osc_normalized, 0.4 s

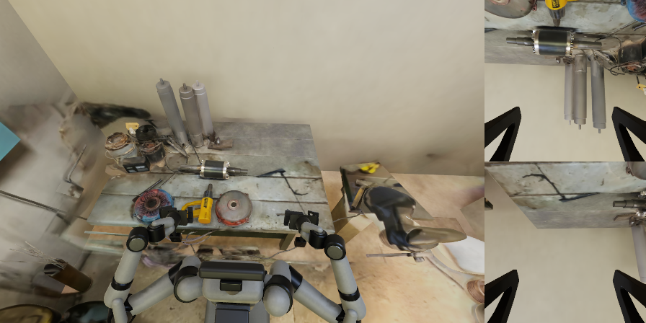R 278 -264 368, 79 -3 -62, 4 100 1, 89. L 283 249 368, 79 -2 -61, 0 100 -4, 89. Camera -118 -27 1218, 62 1 -79, 3 -100 1

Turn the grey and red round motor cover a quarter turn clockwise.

[0.000, 0.000, 0.000, 0.000, 0.000, 0.000, -0.99, 0.128, -0.056, 0.001, -0.276, 0.047, 0.002, -0.99]
